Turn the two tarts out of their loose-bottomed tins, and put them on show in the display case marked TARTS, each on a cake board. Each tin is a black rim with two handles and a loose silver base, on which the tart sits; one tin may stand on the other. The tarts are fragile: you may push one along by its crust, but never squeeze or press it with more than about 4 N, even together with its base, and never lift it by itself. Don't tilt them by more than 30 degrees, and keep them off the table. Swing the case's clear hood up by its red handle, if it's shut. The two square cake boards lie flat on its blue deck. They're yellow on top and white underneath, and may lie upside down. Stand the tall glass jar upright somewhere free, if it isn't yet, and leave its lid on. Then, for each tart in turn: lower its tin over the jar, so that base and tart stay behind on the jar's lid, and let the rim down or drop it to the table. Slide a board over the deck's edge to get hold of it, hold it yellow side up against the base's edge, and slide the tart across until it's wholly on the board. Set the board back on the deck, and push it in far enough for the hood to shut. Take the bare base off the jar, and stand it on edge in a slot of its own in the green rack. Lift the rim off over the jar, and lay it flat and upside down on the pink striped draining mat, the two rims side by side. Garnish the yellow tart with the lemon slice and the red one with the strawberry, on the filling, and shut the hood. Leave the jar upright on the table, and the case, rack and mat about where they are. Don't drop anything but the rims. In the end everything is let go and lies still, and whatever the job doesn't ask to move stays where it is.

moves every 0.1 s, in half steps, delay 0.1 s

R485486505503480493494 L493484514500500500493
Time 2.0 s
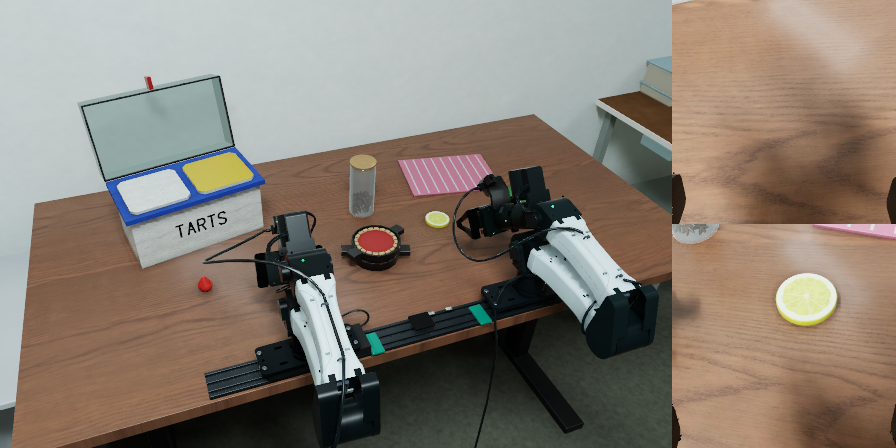C538 R581706521454557567585508551091 L475704478475563573596506527091

R467470509507462486494 L486468530500500498493
R440454524506434474486 L465442561499494496483
R419434539509414469489 L450416587501490494486
R405436544505404470486 L431398604503486495485
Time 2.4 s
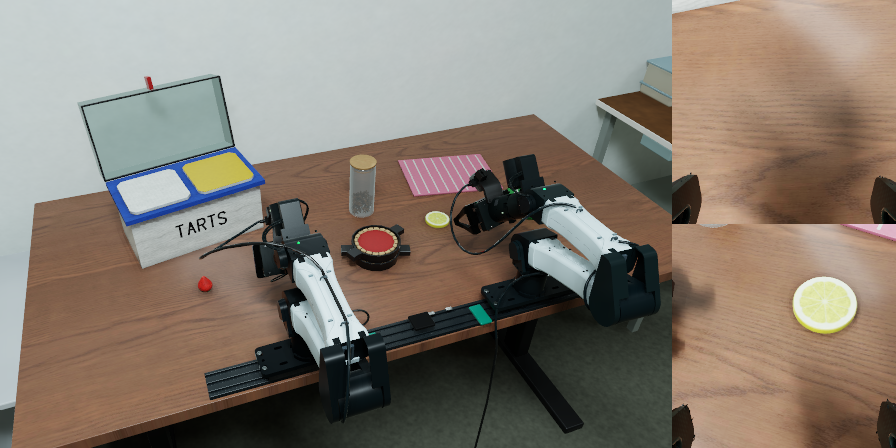C538 R577705524449565557576503565078 L470700484473566571595505531074

R399440543504400474491 L422396608503480497491
R383442537509394486491 L420394610503480497494
R372446533509392496495 L421392612503480497500
R364460516508390508500 L417392613503478497500
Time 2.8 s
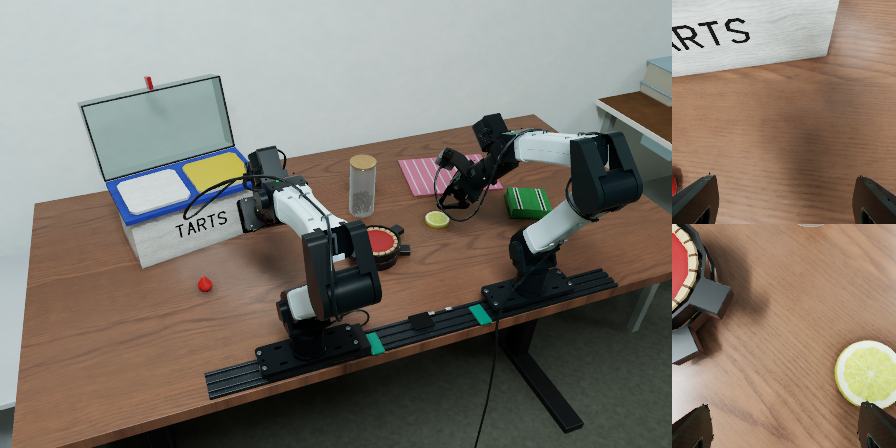C538 R560700533441579518532502595062 L457686505470571564592503539061

R359464510508390519500 L417392615503478497500
R375476493511388532500 L423396612503482497500
R394484485514388544500 L431402610503484497500
R449500464516398554500 L439416594503486497500
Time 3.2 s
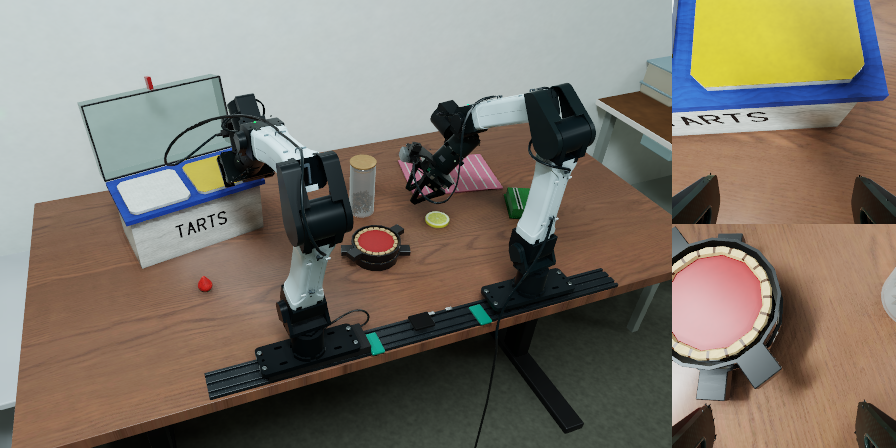C538 R544700534437576485485507599062 L447674522468573560589502545061

R489510451516406562500 L445424582503486497500
R515518456507428556500 L461458554504490499500
R518524481501446551500 L471486533504492501500
R499514515502470536500 L481502515504494501500
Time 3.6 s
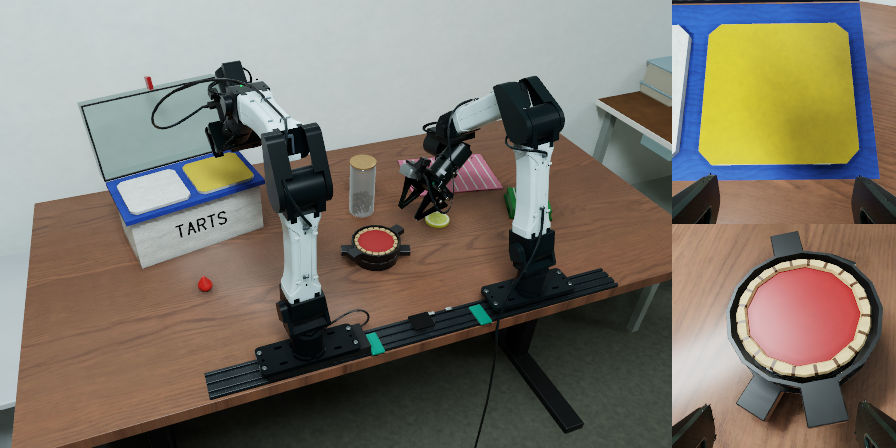C538 R545706525438562452444509583062 L441667533468575557587500549061

R484506537504486526500 L482500512505494503500
R476494540506496517500 L487498507505494503500
R481492533503500514500 L489502505
R486490522500502510500 L490504502
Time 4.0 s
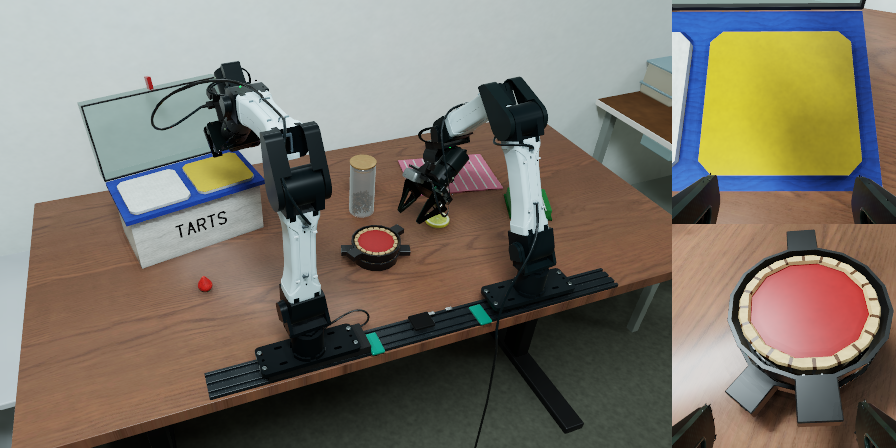C538 R544709528438557445436504577062 L440666535467574558587500549061

R491490514500502510500 L492502502
R492488512500502508500 L492504502
R492488512500504508500 L492504502
R491490512500504508500 L492504502
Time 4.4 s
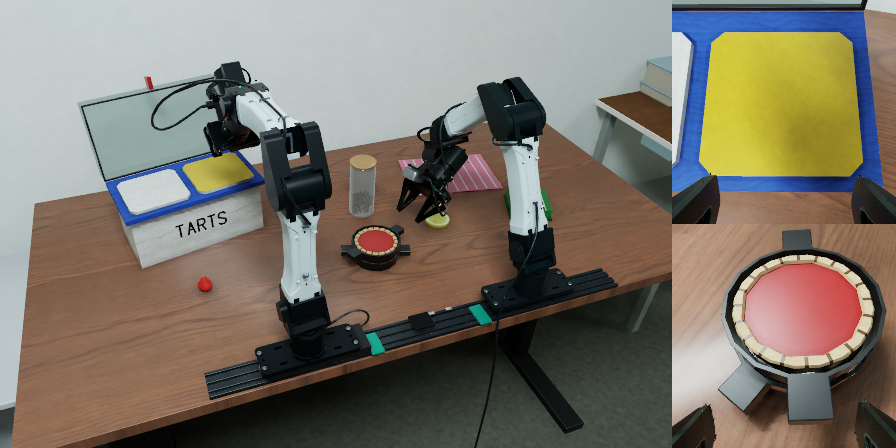C538 R544709529438556445436504576062 L440667535466574558587500550061

R492490512500504508500 L492502502
R492490512500504508500 L492502502
R491490512500504508500 L494502501
R491490512500504508500 L494504501
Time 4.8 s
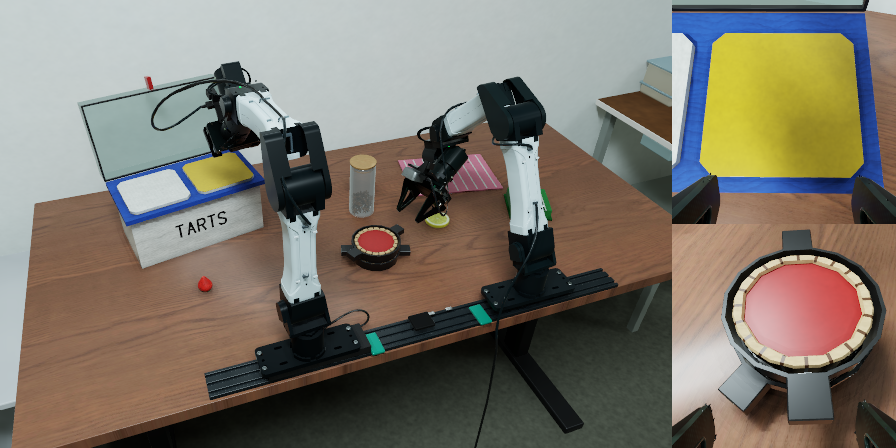C538 R544709529438556445436504576062 L439667535466574558587500550061

R491490512500504508500 L494504501
R492490512500504508500 L494504501
R492490512500504508500 L494502501
R492492510500502508500 L494502501
R492492510501502506500 L494502501
R492492510501502506500 L496502501
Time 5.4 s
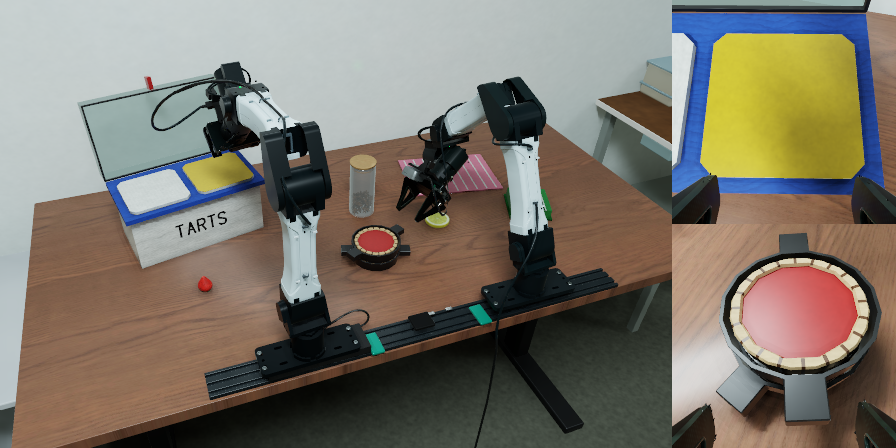C538 R544709529437556446436503577062 L439667535466574558586500550061

R494494508501502506500 L496502501
R494494508501502506500 L496502501
R494494508 L496502501
R494492508 L496502501
R494492508 L497502503
R494492508 L496504501
R494494508
R494494508
R495494507
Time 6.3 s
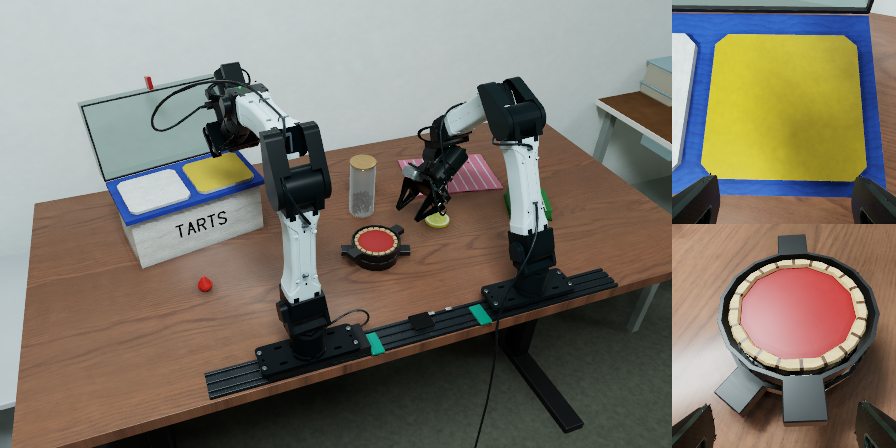C538 R544709529437555446436503577062 L439667535465574558586500551061

R495494507
R495494507
R495496507
R495496507
R499498504500500502500 L495494522502504500500
R500500500500500500500 L487488542506508501500
L469506573504508499500
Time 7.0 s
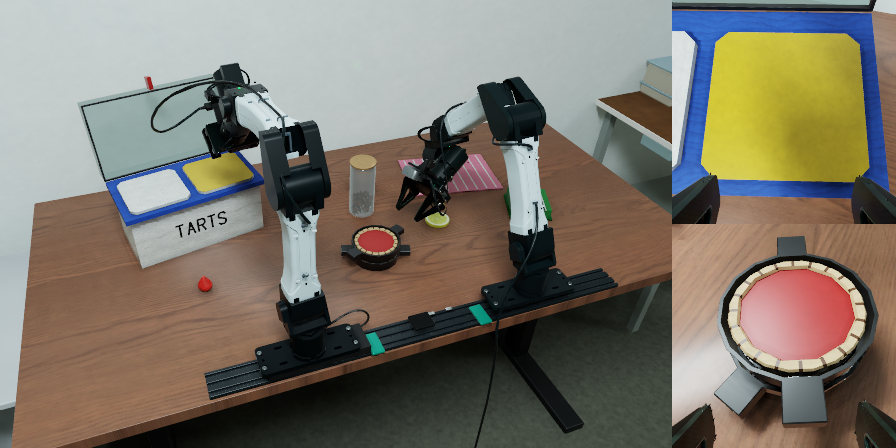C538 R544709529437555446436503577062 L437669537466575557586500551061

L455516592504508499500
L449534602502508500500
L449542602500508498500
L450538597500508498500
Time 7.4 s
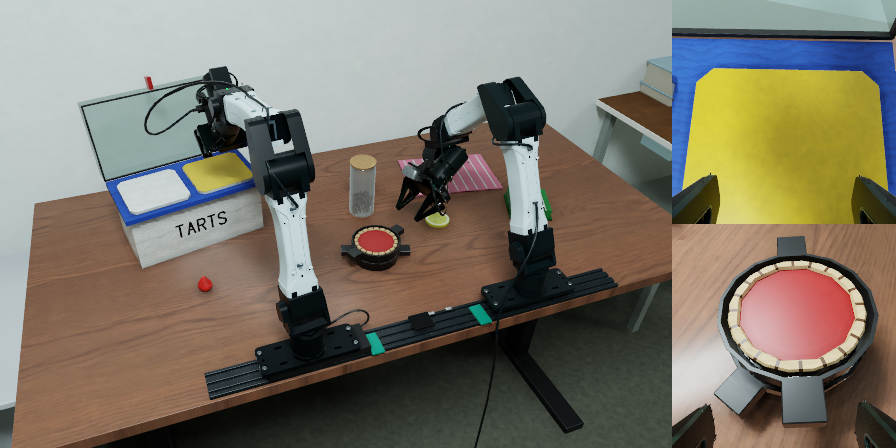C538 R544709529437555446436503577062 L428679552467577555586500551061

L452532597500508498500
L458518585502508500500
L462510578502508500500
R488512492496500501492 L470500566504508499500
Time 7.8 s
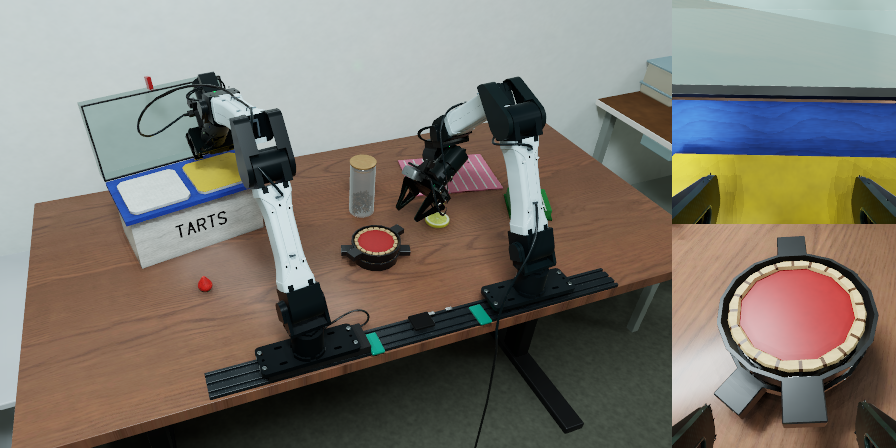C538 R544709529437555446436503577062 L420688565469579553586500551061

R476526483490500502492 L475494561504506501500
R466546479488498503493 L488518540502506500500
R462560470488496501500 L497542523500506498500
R472556467489496498500 L505518511504506501500
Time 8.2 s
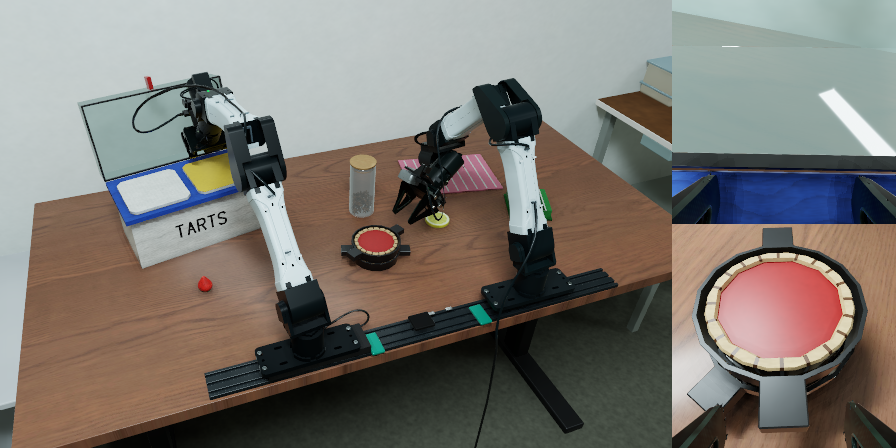C538 R539715530435554446436499577051 L416691572469579553586500551061

R483544469489498498500 L509494504507506503500
R500500500500500500500 L500500500500500500500
R500500500 L500500500500500500500
hold
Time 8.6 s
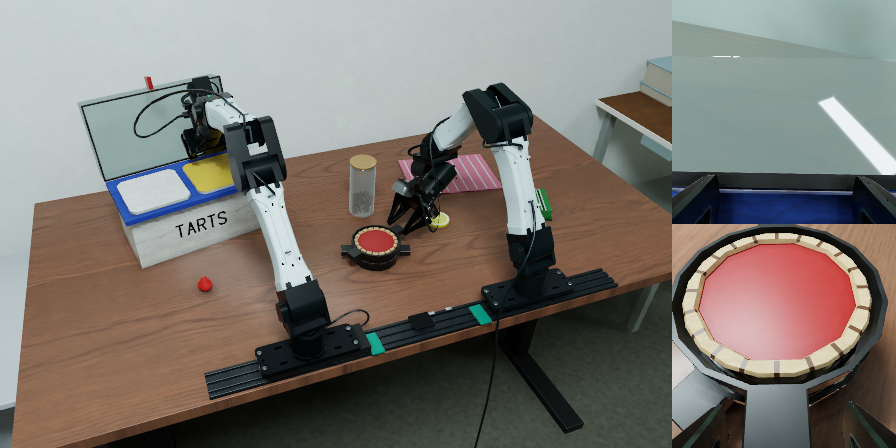C538 R538719528436554445435500576051 L415692573468577555586500551061

R496498501
hold
hold
R496498499
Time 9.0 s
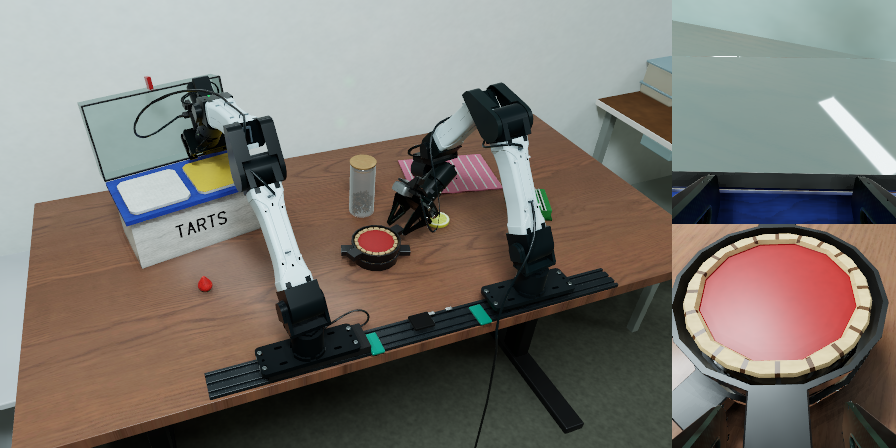C538 R538719528436554445435500576051 L415692573468577555586500551061

R496498499
hold
hold
hold
hold
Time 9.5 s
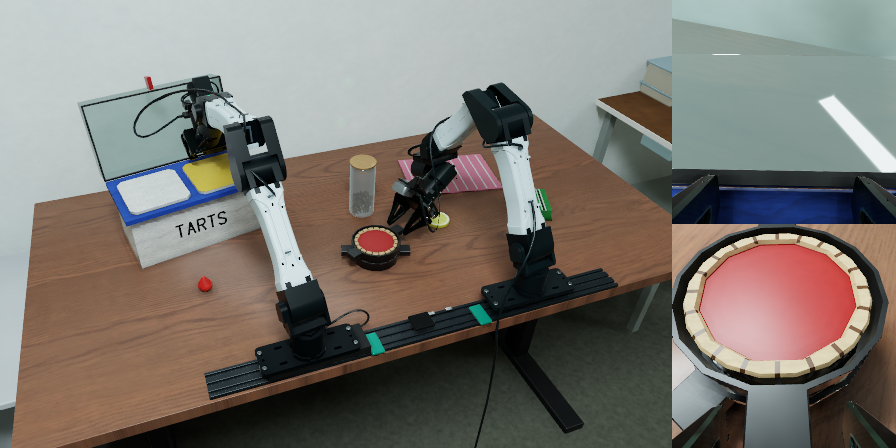C538 R538719528436554445435500576051 L416692573468578554586500551061

hold
hold
hold
R500500500
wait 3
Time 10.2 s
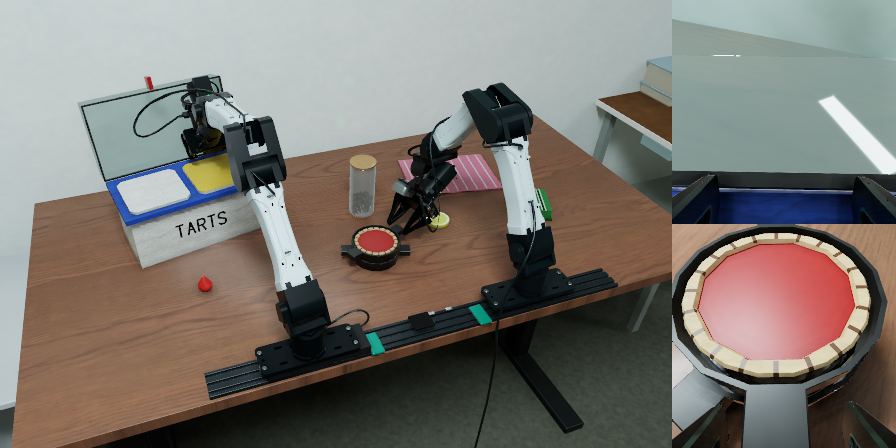C538 R538719529436554445435500576051 L415692573468578554586500551061

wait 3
R494496491495500503500 L509488502502502502500
R488494484491502504500 L517478504505504503500
R488496484491502504500 L519480504
R492498481490502502500 L518482500
R499512480491500498500 L518488496
R504524481495498495500 L518490496
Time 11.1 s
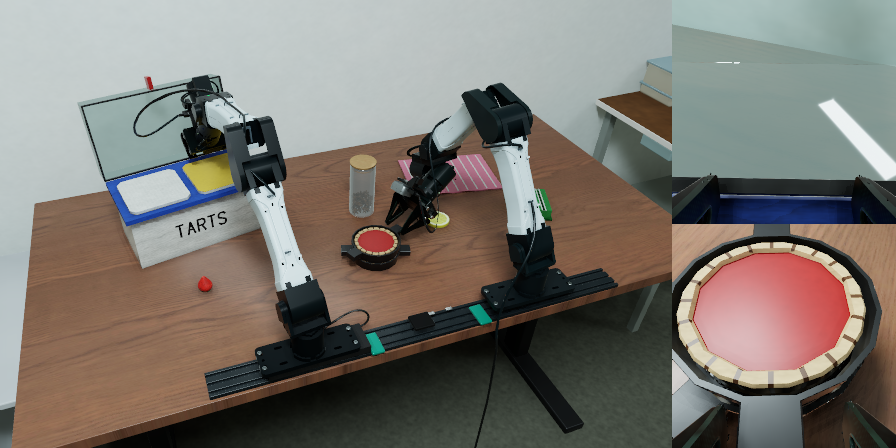C538 R537719528435552445436500577051 L415692573467577555586500551061

R506520488497498495460 L521494491
R507514496499498494460 L524498486
R507512496499498494483 L530502477
R507514496499498494486 L534508468
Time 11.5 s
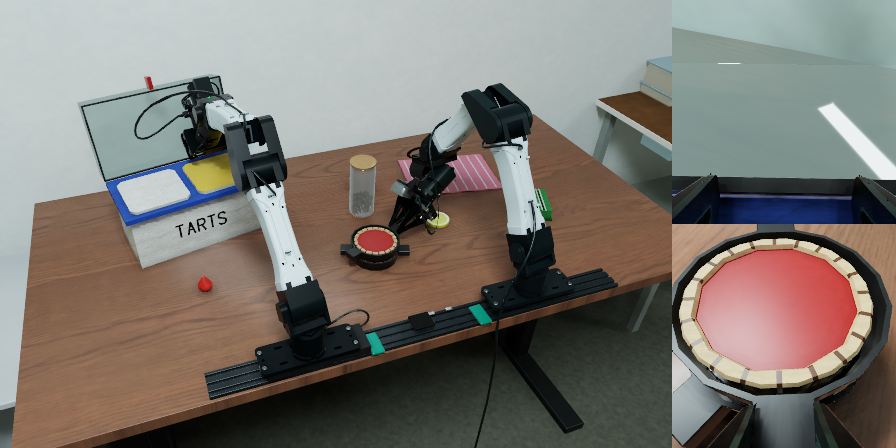C538 R537720528435553446436499577026 L415692573466575557586500551061

R506514499499500494486 L538506461
R505514497499500494486 L543506453495502497500
R507514496 L544508451495502497500
R507512496499498494490 L546508451495502495500
